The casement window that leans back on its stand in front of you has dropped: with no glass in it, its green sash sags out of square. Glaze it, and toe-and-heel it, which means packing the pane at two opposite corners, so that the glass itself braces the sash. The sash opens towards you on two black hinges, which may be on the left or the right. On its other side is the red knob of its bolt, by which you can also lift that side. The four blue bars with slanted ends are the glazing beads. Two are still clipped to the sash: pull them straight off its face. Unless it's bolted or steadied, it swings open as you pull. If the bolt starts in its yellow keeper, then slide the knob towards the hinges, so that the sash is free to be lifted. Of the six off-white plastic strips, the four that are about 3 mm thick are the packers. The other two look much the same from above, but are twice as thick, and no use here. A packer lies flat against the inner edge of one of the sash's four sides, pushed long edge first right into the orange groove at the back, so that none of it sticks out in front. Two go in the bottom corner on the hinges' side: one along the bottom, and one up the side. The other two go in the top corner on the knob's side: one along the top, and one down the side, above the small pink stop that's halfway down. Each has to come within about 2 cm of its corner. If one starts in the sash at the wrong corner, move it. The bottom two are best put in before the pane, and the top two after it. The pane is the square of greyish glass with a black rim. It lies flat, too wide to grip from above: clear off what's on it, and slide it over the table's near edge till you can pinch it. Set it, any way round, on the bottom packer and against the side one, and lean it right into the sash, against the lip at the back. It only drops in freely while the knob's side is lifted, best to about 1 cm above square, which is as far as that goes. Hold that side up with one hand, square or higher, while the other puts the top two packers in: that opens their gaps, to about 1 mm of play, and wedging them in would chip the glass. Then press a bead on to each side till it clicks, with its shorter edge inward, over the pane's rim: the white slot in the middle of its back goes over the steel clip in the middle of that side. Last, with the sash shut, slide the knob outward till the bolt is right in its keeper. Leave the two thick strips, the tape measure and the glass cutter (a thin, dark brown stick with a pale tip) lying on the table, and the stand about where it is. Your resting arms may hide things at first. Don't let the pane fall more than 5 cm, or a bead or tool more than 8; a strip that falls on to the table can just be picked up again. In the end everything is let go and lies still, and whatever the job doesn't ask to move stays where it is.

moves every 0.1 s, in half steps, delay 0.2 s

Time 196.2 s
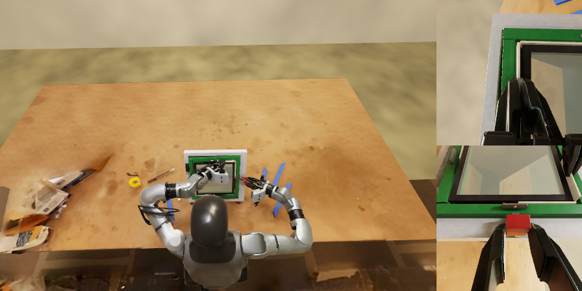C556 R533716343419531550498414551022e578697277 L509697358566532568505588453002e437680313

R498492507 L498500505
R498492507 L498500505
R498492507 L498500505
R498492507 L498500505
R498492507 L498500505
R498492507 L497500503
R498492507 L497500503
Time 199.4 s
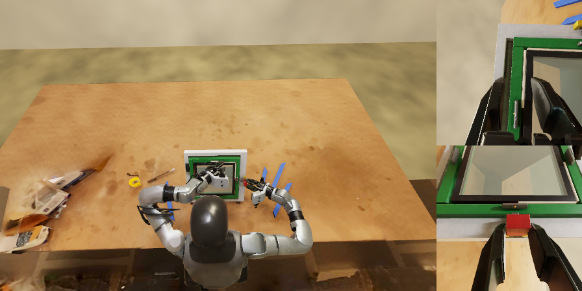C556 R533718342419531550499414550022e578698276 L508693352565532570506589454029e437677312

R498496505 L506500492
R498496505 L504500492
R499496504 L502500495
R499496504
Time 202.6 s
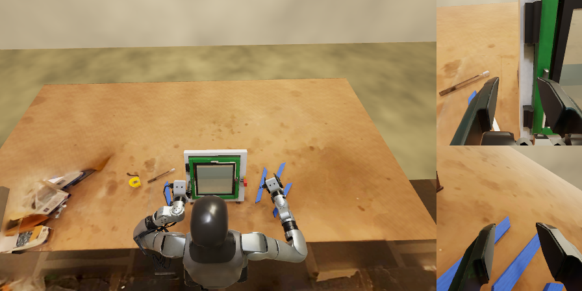C556 R571737359492531595591463520044e575708271 L459718341499542591600503500043e423716285

R551548512470562536500 L421606478460470488500
R549544508470562536500 L425604473463474490500
R543538502471558533500e473522556 L437590471467480490500
R539536497472556531500e471518557 L445578470471482491500
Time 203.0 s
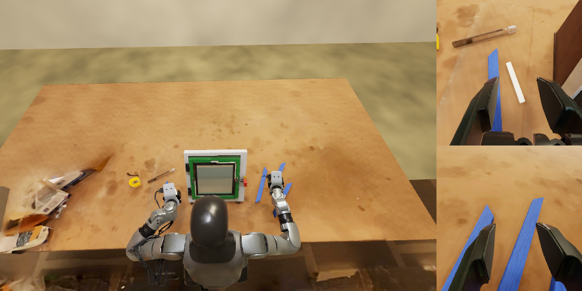C556 R579743363519547586598486486044e572713279 L444738336485566573598500520043e420715272

R530528494477544525500 L468548481484490495500
R523520494479536520500 L488524489491496499500
R511512494487520511500 L500508494
R501506497495508504500 L503508490
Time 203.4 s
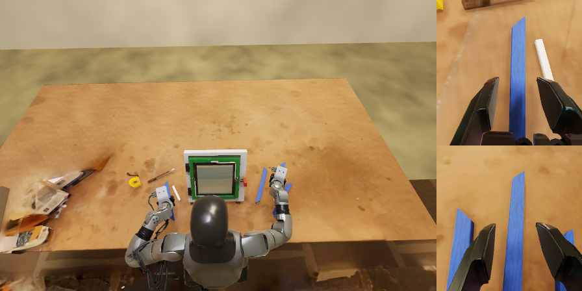C556 R586748364535563569590498457044e568715288 L435749333482576562595499530043e420715267

L505508490
R496496506 L505508490
R494492506 L505508490
R496494506 L506508492
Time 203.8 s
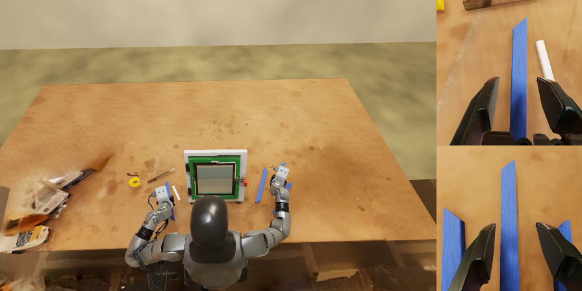C556 R587750362537568564587499451044e567715290 L435749333481576562595499530043e421715267

R494494506 L506508492
R494494506 L506508492
R494494506 L505508490
R494494508 L505508490
R494494506 L504506492
R496494506 L504504494
R494492508 L504504494
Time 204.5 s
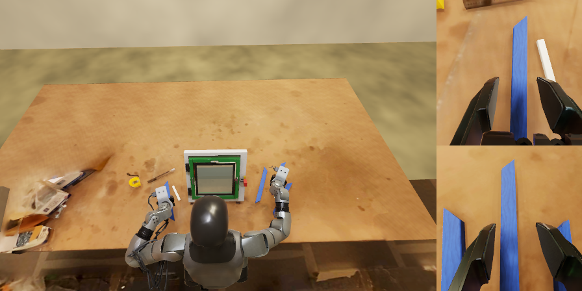C556 R587750362537568564587499451044e567715290 L435749333481577561595499531043e421715267

R494494508 L504504492
R494494508 L504504492
R494494506 L504504494
R494492508 L502504495
R494492508 L502504495
R494492508 L502504495
R494492508 L504504494
R494494506 L502504495
R491512511 L502504495
R489528517502500499500 L504504494
R491536516 L502504495
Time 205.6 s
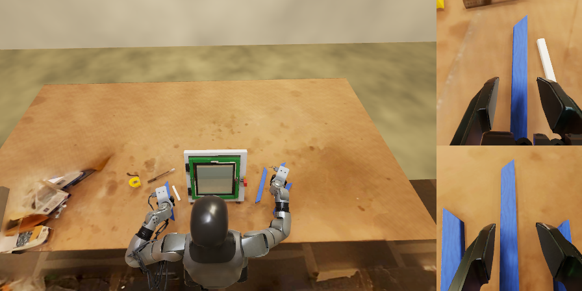C556 R587751363536568564587500450044e566716290 L435749333481577561595499530043e421715267

R496528512 L502504495
R497514510 L504504494
R495500510 L502504495
R494496508 L502504495
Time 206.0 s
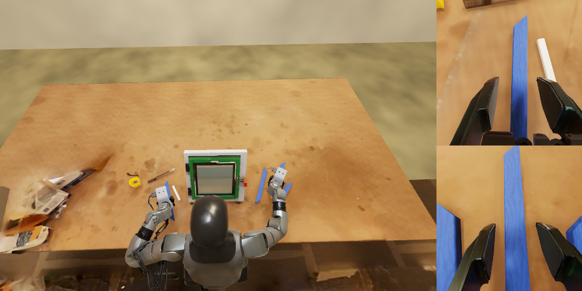C556 R586757363537569563586500449044e565717291 L435749333481577561595499530043e421715267

R492496509 L502504495
R492496509 L502504495
R492496509 L502504495
R492496507 L502504495
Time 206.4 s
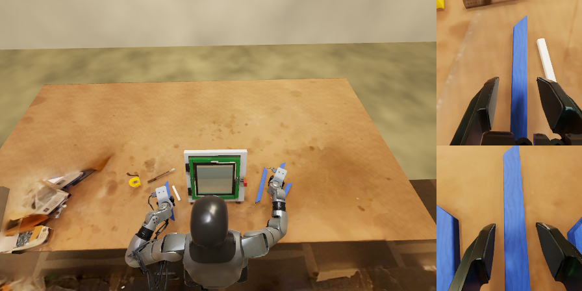C556 R586757364537568563586500449044e565717291 L435749333481577561595499530043e421715267

R492496507 L503502497
R492496507 L504500499
R492496507
R492496507
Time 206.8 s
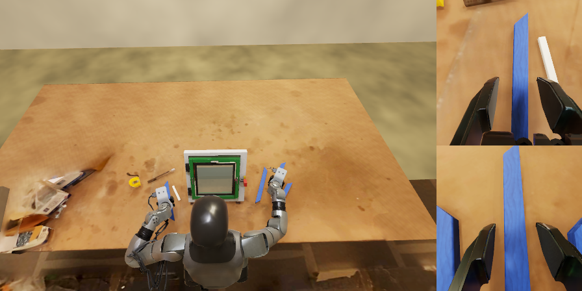C556 R586757364537568563586500449044e564717292 L435750332481577561595500530043e420715267

R494496506
R496496506
R497496503
R499496503
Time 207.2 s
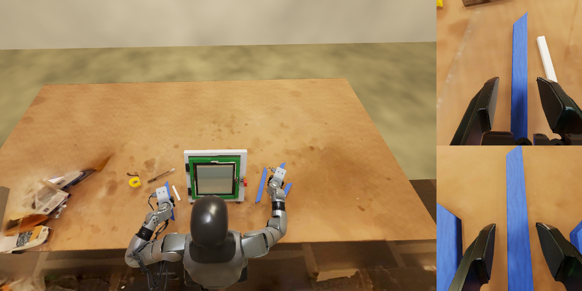C556 R586757364537568563587500450044e564717292 L435750332481577561596500530043e420715267

R499498503
hold
hold
R501498502502502499460
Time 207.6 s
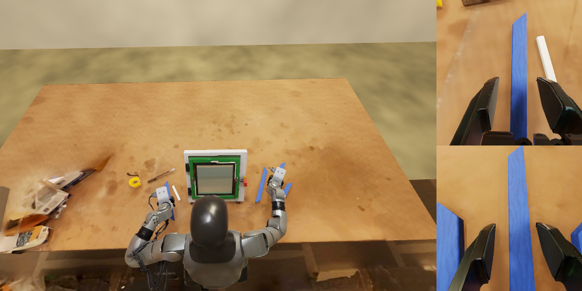C556 R585757364537568564587500450044e564717292 L435750332482577561596500529043e420715267

R501498502502502499460
R501498502502500499470
R503498501500500500479
R503498501500500500479
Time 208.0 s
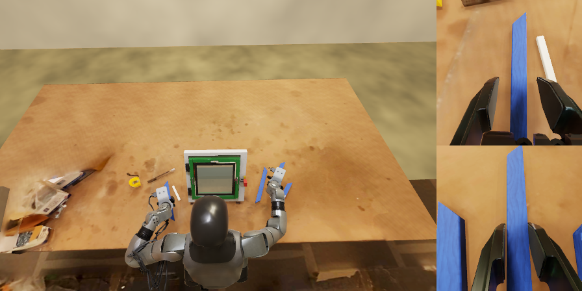C556 R585757365537567564587500450022e564717292 L435750332482577561596500529043e420715267

R502498499500502500479
R502478499
R502458499
R497442499506498498490
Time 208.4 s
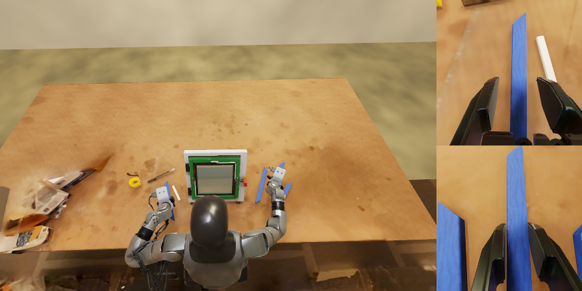C556 R585756364538567564587499450022e564717292 L435750332482577561596500529043e420715267

R496438499509498497490
R484438495521496488490
R477438489531494481490
R461424479543492472490
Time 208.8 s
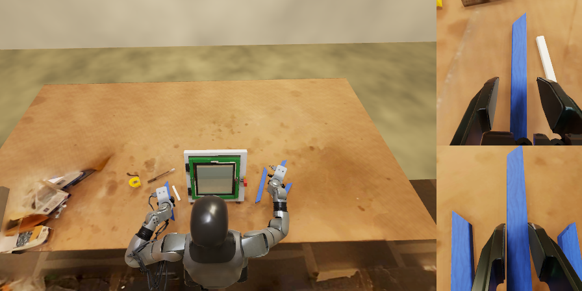C556 R585749364539565566587498451022e566717289 L435750332482577561596499529043e420715267

R453410474553490469490
R440394455562488466490
R429386440567488467490
R417382429566484471490e475518401
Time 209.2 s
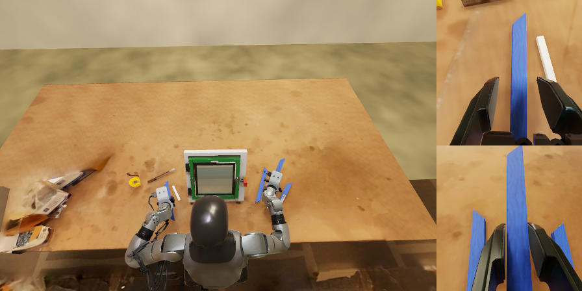C556 R577738357543538582589495456022e565721275 L435750332482577561596499529043e420715267

R413380424566482475490e471508404
R407386420561478479490
R399392420558474484490
R381414431552464491490
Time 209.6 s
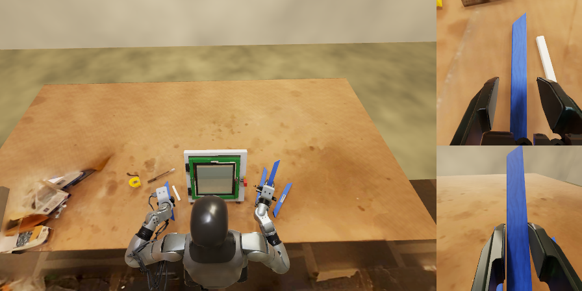C556 R565723345539505592592495461022e562723259 L435750332482577561596499529043e420715267

R366434442547458495490
R359478470534456499490
R358516494522458501490
R381542511507468502490e454540526
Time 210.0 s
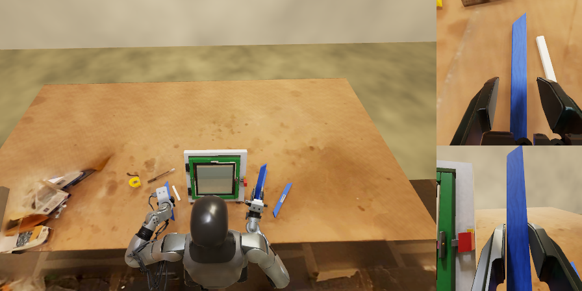C556 R542709334516472595599499483022e557723250 L435750332482577561596499529043e420715267

R401550515499474503490e455536524
R442544522496486501490
R469534527496492499490
R491522516
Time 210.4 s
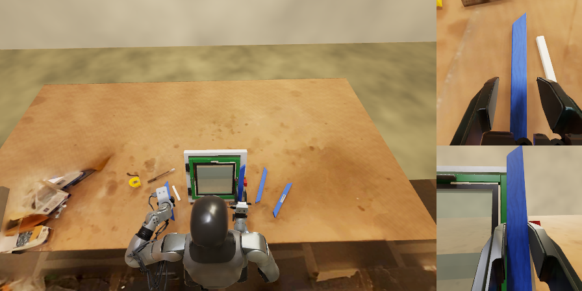C556 R524716338500468595600500500022e551729255 L435750332482577561596499529043e420715267

R497514503
R499506496
R499504496
R499504496
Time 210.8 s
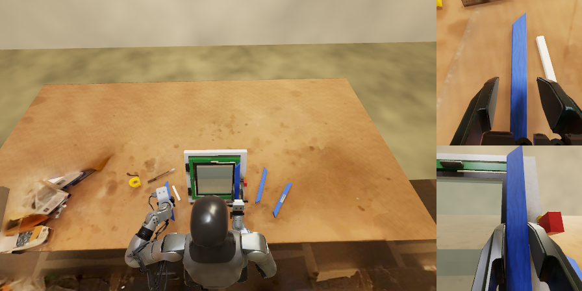C556 R523718340499469595600498500022e550730258 L435750332482577561596499529043e420715267

R499504496
R499504496
R499504496
R497502497
R497500497
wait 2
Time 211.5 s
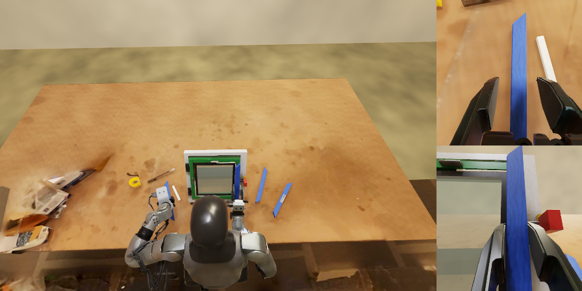C556 R523718340500469595600499500022e550730258 L435750332482577561596499529043e420715267

hold
R497502503
R499506509498498501490
R498508513
R501510515
R502508512
R503506509
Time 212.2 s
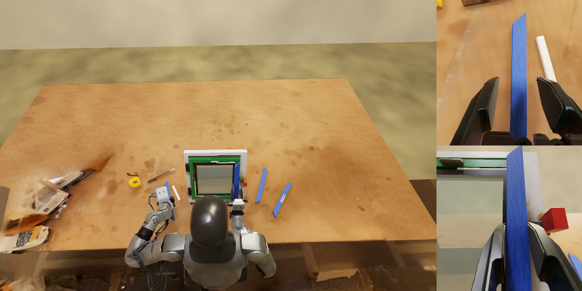C556 R523719341499470595600500501022e550731259 L435750332482577561596499529043e420715267

R503506509
R503510509497500499490
R504518511495502498490
R505526515490502495490
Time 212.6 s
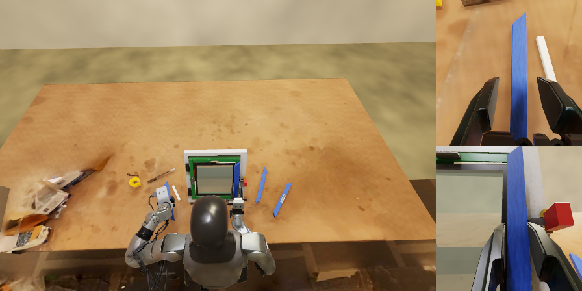C556 R523720343499471596600500501022e550731260 L435750332482577561596499529043e420715267

R504524511492502494490
R503522508492502496490
R504522505492502496490
R503520503492502496490
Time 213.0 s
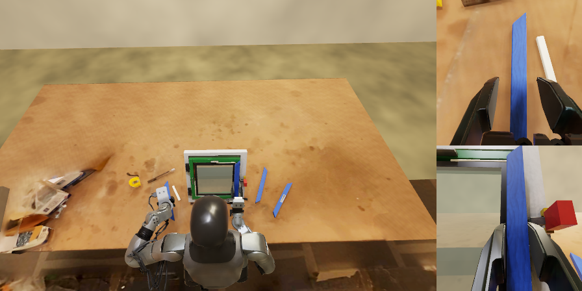C556 R523721344499471596600500501022e549732261 L435750332482577561596499529043e420715267

R503520503492502496490
R503520503492502496490
R503520503492502496490
R503520503490502497490
R503520503490502497490
R503518503492502496490
R501516504492500496490
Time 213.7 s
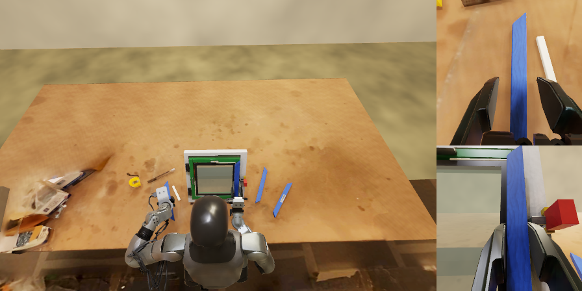C556 R523721344499471596600500501022e549732261 L435750332482577561596499529043e420715267

R503516503492500496490
R503516503492502496490
R501516504492502496490
R503516503493502498490
